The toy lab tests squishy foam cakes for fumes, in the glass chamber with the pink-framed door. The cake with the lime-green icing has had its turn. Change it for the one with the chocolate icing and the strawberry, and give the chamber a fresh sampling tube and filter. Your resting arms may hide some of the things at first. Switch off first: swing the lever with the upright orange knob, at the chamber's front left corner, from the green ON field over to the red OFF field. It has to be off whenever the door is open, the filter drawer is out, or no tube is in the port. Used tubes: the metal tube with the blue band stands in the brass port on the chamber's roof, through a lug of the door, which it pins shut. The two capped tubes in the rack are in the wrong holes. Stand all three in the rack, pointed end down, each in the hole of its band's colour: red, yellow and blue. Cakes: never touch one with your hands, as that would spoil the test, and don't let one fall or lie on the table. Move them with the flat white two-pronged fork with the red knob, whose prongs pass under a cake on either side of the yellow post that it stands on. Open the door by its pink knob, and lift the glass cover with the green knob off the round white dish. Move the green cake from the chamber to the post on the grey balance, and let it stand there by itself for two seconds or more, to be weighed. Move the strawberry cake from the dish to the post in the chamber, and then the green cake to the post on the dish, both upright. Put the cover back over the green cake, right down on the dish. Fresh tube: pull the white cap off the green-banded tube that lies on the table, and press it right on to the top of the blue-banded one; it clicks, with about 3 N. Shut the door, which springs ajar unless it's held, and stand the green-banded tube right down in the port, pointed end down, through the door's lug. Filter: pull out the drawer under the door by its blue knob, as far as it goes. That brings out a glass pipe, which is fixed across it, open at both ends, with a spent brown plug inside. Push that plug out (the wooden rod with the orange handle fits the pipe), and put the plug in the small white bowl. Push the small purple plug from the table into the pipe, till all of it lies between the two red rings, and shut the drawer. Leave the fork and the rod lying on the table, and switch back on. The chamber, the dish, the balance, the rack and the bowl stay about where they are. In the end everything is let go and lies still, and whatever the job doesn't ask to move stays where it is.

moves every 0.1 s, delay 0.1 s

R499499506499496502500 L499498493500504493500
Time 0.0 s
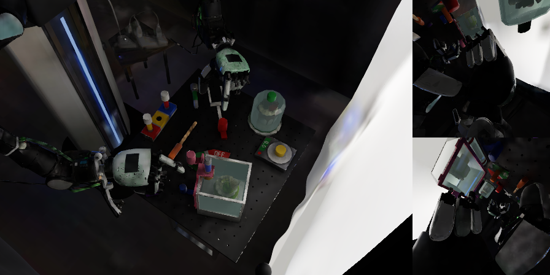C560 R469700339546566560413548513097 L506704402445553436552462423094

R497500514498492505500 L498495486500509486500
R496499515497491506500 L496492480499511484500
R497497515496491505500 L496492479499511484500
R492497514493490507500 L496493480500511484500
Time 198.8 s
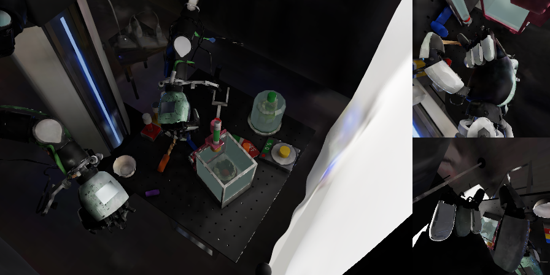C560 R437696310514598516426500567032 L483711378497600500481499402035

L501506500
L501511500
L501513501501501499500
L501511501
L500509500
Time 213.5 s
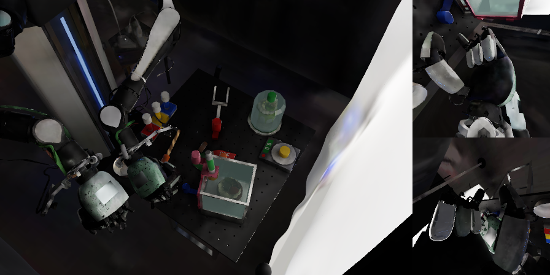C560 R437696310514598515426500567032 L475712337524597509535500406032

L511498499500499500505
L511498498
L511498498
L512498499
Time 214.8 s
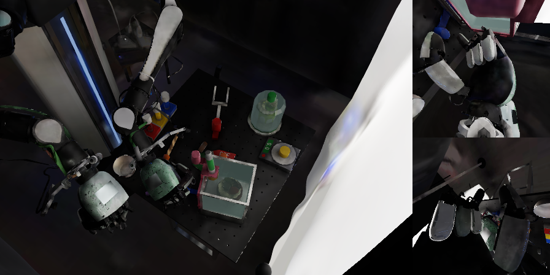C560 R437696310514598515426500567032 L483712336524597509535500406033

hold
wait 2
L501506500
L501511500
L500513501
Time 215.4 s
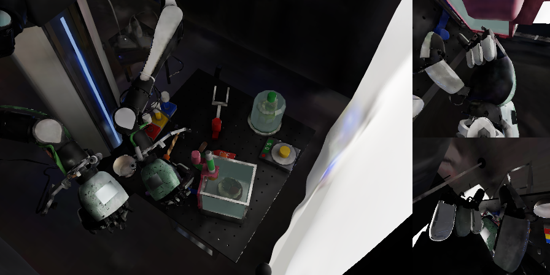C560 R437696310514598515426500567032 L484712336524597509535500407033

L499513502
L497510501
L497507500
L498507499
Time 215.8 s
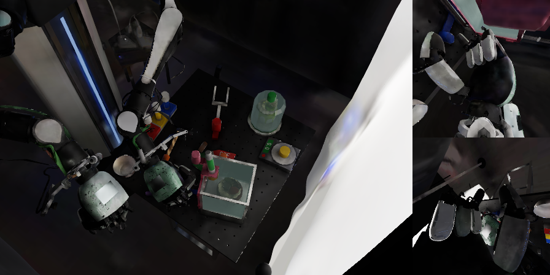C560 R437696310514598515426500567032 L484716337524597510536501407033

L498508499
L498509500
L497506500500501500465
L497504500500501500465
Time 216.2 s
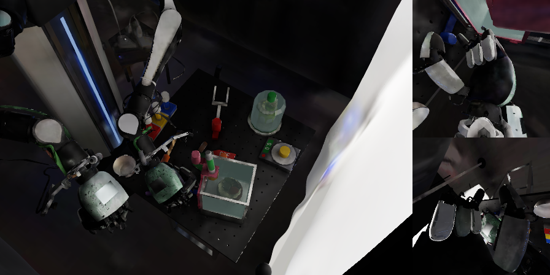C560 R437696310514598515426500567032 L484718337524597510536500407028

L498502500500501500480
L499501500500500499485
L499501500500500499485
L499501500500500499485
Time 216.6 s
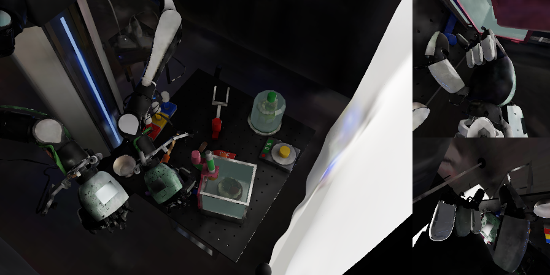C560 R437696310514598515426500567032 L484719337524597509535500407019

L498501500
hold
hold
hold
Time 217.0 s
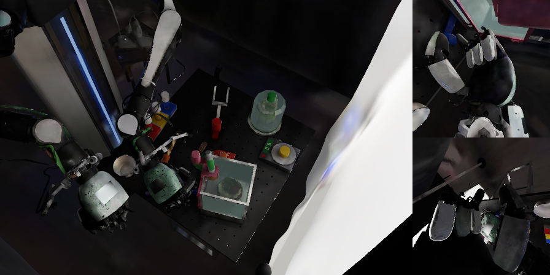C560 R437696310514598515426500567032 L484719337524597509536500407019

L489501503
L480500505
L474500506
L476500506
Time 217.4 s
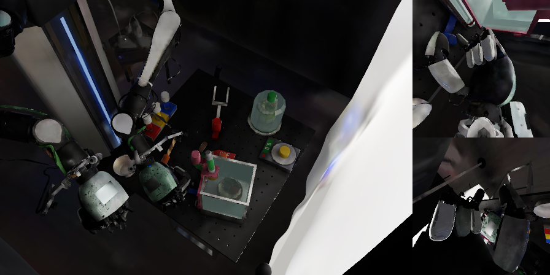C560 R437696310514598515426500567032 L480719338525596509536500407019

L481500505
L485500504
L488500503
L489500502
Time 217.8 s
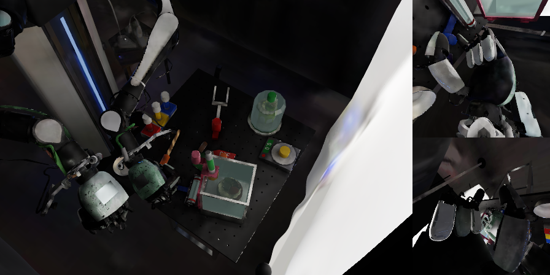C560 R437696310514598515426500567032 L473719339525596509536500407019

L490500502
L492500502
L492500502
L492500502
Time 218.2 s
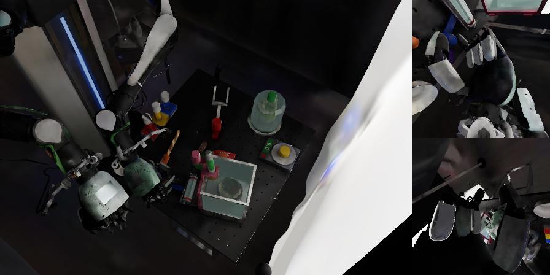C560 R437696310514598515426500567032 L470719340525596509536500407019

L492500502
L495500501
L496500501
L496499501
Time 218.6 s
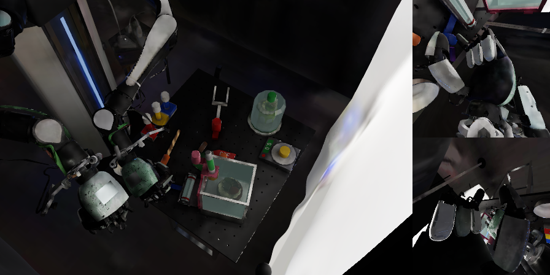C560 R437696310514598515426500567032 L469719340525596509536499407019

L496499501
L496499500
L496499500
L496499500
L497499500
L497499500
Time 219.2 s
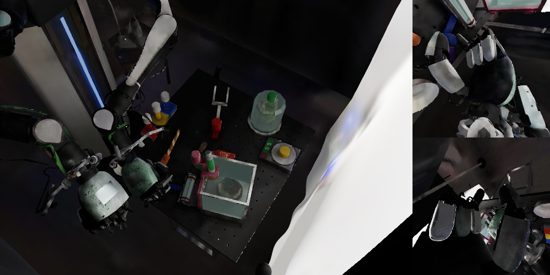C560 R437696310514598515426500567032 L469719340526596509536499407019

L497500500
L497500500
L497500500
L497500500
L497500500
L497500500
L497500500
L497500500
L497500500500501501522
L497500500500501501522
L497500500500500501515
L500501498500500501510
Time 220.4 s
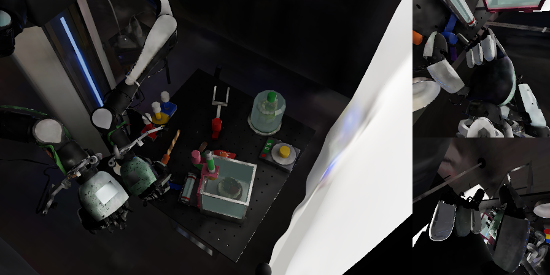C560 R437696310514598515426500567033 L468718341526596509535500406026

L504500499500500500507
L507500500500499499506
L506500500500499499505
L505500500500499500505
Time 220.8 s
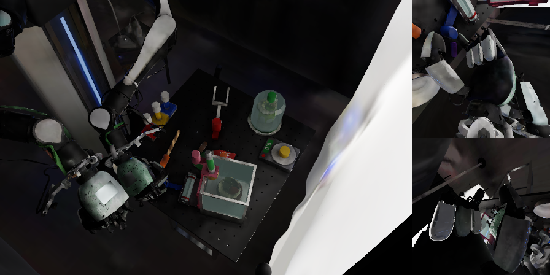C560 R437696310514598515426500567033 L466719341524597509534500406030

L503500500
L502499500
hold
hold
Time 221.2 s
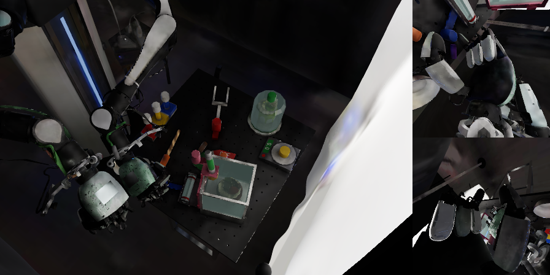C560 R437696310514598515426500567033 L467719341525596509535500406030

L500485500
L500470500
L501468498
L507473509497499502508
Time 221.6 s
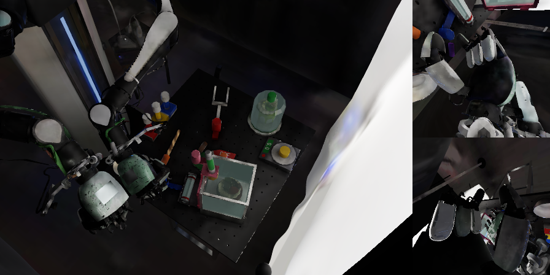C560 R437696310514598515426500567033 L467713341524597510535501406031

L512479523496498506508
L518482533496497508507
L518487524498497505505
L520485523497497504505
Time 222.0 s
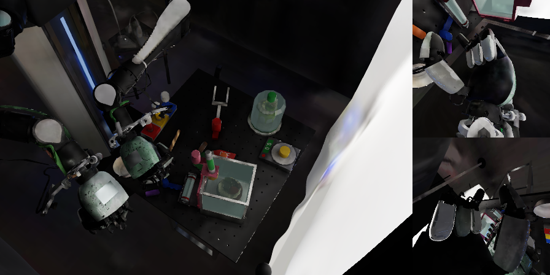C560 R437696310514598515426500567033 L470705348516599506536499407034

L517483526496497507500
L517480531496497508500
L517485522497497504500
R507497513 L517485522497497504500
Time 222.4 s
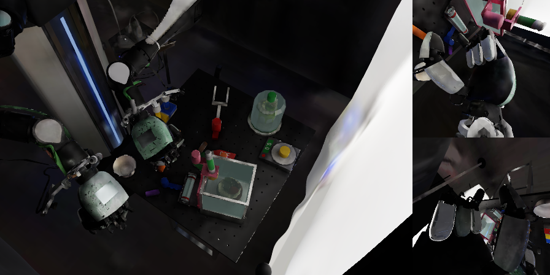C560 R437696310514598515426500567033 L475699356507600501539498408034

R513495526500498500500 L515484526496498507500
R519494537501496499500 L517481531495498508500
R517497532502495499500 L517485523497497505500
R517496530501495500493 L519486524497496505500
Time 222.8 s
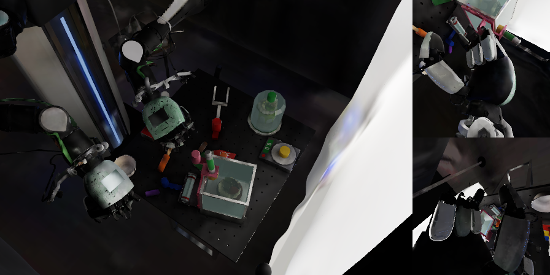C560 R441694317513598515425500566033 L479693365499600496541497409034

R517495531500496500493 L518485526496497508500
R520493536500496499500 L521482531495497509500
R516496530500495500500 L519487523496496506500
R518499530500495500500 L521490523496496506500
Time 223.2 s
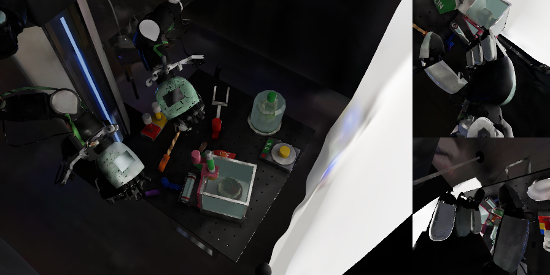C560 R446692327513598515423500563031 L485687374489599492544497410034

R520500531500496500500 L521490524495497509500
R523500535500495500500 L524488528494496511500
R519500529500494500500 L522491522495495507500
R520504528500495500500 L523494520495495506500
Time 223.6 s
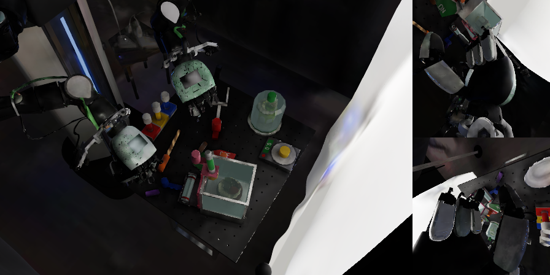C560 R453692337512598515420500560031 L491684382477596485547497412034

R523507528500496500500 L522496519495496509500
R528509531500495501500 L525495521494496511500
R521507524500495501500 L522497517496496507500
R522510522500496501500 L524498516496495507500
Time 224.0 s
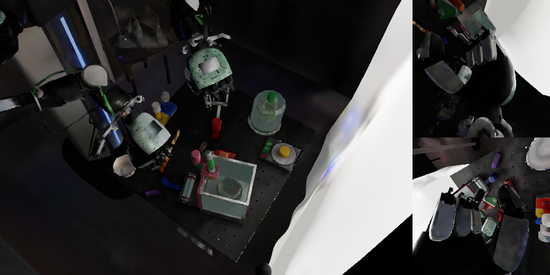C560 R461693347511598516417500556031 L498682388467592478550498414034

R525515522500497501500 L523499516495496509500
R529518524499496501500 L526499517494495511500
R521513521500495500500 L523500515496495507500
R521514521500496500500 L523500515496495507500
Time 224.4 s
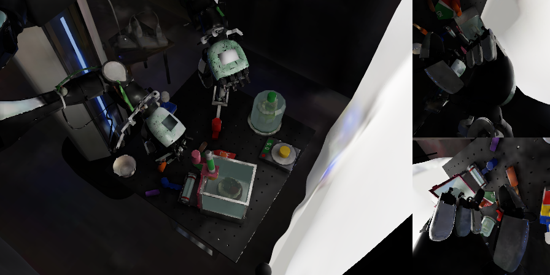C560 R469698353510598515416500553031 L506682393457586471554499416034

R524517519500497501500 L522501516495497509500
R529520521499497501500 L525501517494496511500
R521515519500497501500 L522501514496495508500
R521515521500496501500 L513501508498496503500
